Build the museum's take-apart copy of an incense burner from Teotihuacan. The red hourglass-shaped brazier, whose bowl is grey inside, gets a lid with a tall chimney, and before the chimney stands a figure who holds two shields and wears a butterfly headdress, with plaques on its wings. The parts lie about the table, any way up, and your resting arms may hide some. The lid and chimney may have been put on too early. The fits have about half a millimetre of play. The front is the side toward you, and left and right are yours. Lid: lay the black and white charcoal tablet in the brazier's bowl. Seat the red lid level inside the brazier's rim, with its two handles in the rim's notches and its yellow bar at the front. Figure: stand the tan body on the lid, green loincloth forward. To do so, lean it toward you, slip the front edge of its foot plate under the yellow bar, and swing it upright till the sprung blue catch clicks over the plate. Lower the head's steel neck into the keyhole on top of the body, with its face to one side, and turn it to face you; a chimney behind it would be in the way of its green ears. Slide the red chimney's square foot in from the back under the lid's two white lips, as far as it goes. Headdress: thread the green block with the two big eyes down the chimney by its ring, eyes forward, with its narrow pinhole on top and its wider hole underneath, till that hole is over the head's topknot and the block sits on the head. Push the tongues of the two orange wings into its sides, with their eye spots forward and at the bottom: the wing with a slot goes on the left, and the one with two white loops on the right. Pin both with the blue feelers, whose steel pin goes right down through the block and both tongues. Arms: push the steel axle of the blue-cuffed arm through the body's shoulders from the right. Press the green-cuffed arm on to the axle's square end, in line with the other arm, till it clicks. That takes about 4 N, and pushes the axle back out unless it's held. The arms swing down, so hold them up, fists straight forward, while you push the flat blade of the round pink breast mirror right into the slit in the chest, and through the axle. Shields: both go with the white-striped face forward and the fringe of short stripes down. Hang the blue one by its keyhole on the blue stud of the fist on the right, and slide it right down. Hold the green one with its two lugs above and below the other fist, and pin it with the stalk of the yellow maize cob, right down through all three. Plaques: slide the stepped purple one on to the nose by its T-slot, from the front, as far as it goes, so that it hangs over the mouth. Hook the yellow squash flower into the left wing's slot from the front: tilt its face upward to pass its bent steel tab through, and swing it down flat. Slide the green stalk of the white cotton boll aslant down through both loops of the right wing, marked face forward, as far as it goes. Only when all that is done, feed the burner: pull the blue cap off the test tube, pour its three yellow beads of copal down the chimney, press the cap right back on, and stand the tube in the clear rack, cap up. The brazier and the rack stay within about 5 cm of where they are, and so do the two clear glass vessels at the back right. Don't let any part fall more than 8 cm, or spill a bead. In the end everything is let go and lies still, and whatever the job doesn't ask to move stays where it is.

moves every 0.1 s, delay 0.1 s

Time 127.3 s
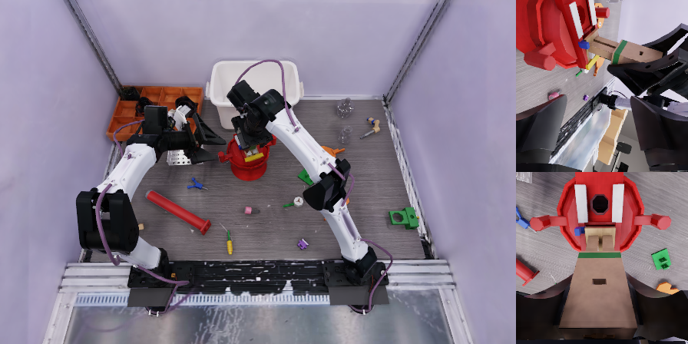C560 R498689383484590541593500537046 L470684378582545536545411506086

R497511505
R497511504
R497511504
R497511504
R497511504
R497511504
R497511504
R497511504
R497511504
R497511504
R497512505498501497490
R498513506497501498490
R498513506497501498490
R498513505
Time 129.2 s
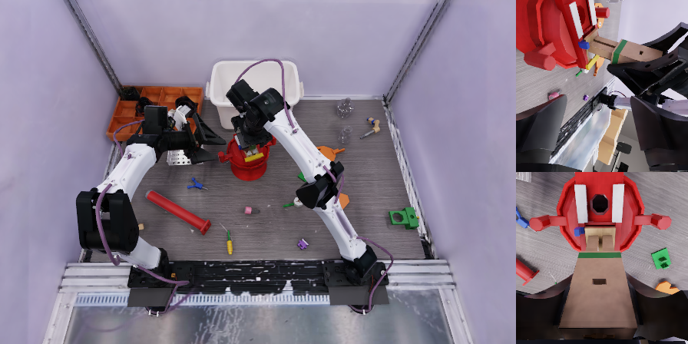C560 R498689383485590540593499536046 L470684378582545536545411506086

R495513505
R495512505
R495512505
R495512505
R495512505
R496512505
R496512505
R495512505
R495512504
R495512504
R495512505
R496513505
R496512505
R495514505497500498490
R496514504498500499490
R495514504
R495514504
R495514504
R495514504
R495514504
R495514504
R495514504
R495514504
R495514504
R495514504
R495514504
R495514504
R495514504
R495514504
R495514504
R495514504
R495514504
R495514504
R495514504
R495513503499499499490
R494512502500499499490
R495512501
R497512500
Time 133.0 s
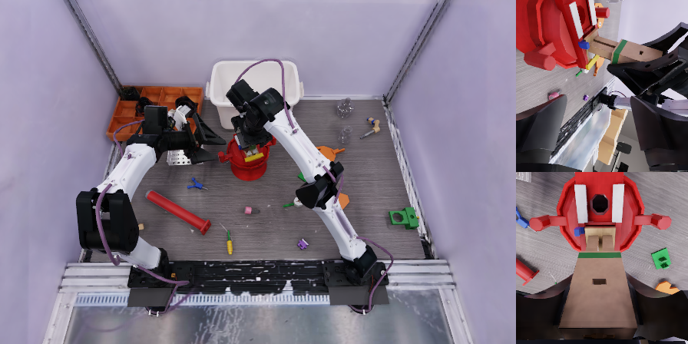C560 R498689383485590540593499536046 L470684378582545536545411506086

R497512502499500498490
R499512500
R498512500498500497490
R498512500498500497490
R498513500498500497490
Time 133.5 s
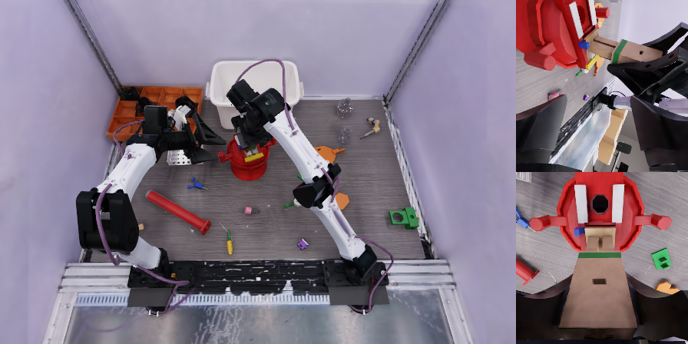C560 R498689383485590540593499537046 L470684378582545536545411506086

R498513501498500498490
R498512500498500498490
R498512500498500497490
R498512500498500497490
R498513500498500497490
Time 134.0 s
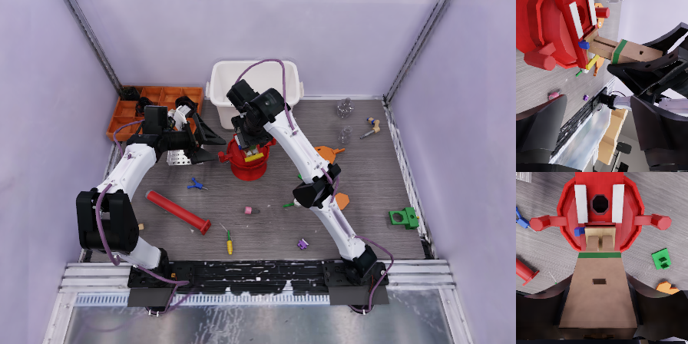C560 R498689383485590540593499537046 L470684378582545536545411506086

R498513501498500497490
R498512500498500498490
R498512500498500498490
R498512500498500498490
R498512500498500497490
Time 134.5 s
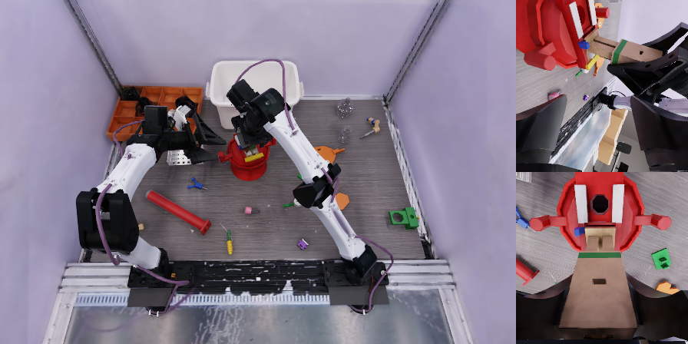C560 R498689383485590540593499537046 L470684378582545536545411506086

R498512500498500497490
R498512500498500497490
R498512501498500497490
R498513501498500498490
R498512501498500498490
R498512500498500498490
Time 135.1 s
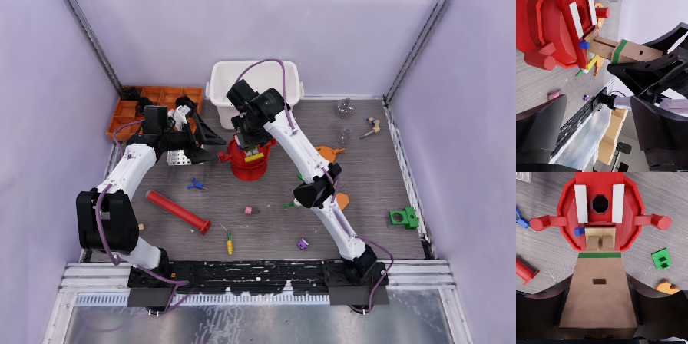C560 R498689383485590540593499537046 L470684378582545536545411506086

R498512500498500498490
R498512500498500498490
R498512500498500497490
R498512500498500497490
R499513500495500496490
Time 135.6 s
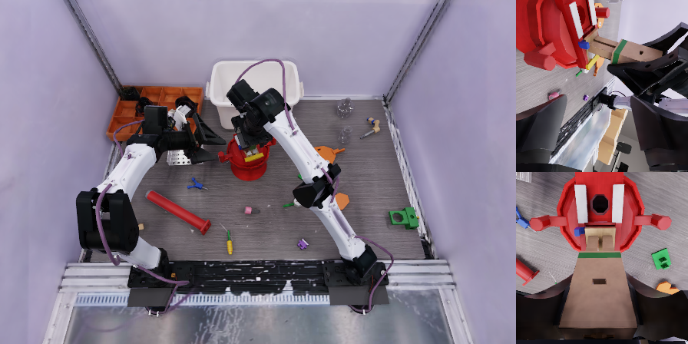C560 R498689383485590540593499537046 L470684378582545536545411506086

R500514500496500497490
R499514500497500497490
R498513501497500498490
R499514500497500498490
R500514500497500497490
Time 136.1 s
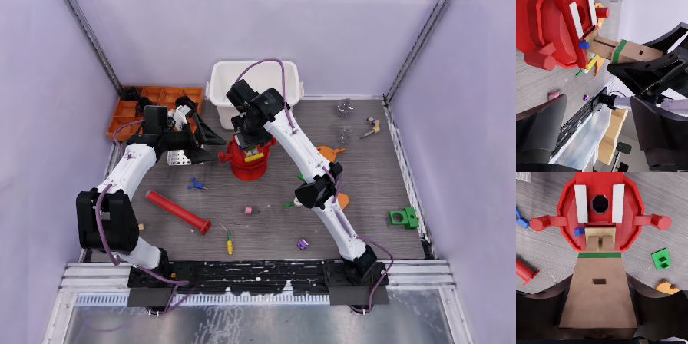C560 R498689383485590540593499537046 L470684378582545536545411506086

R499514500497500497490
R499513499497500498490
R500513500497500498490
R500514500497500497490
R499514500497500497490
R499514499497500498490
R500514500497500498490
R499514500497500498490
R499514499497500497490
R499513499497500497490
R500513500497500497490
R500514500497500497490
R500513500497500498490
R499514500497500497490
R499513500497500497490
R499515500495500497490
R500515500496500498490
R500515500496500497490
R499515499496500498490
R498515498496500497490
R499516499496500497490
R499515498496500498490
R499515499496500498490
R499515499496500497490
R499515499496500497490
R499515499496500497490
R499515499496500497490
R499515499496500497490
R500515499496500497490
R500515500496500497490
R500515499496500498490
R499515499496500498490
R499515499496500498490
R499515499496500497490
R499515499496500497490
R499515499496500498490
R499515499496500498514
R499515499496500497514
R498515499496500498513
R499511503
R500510504
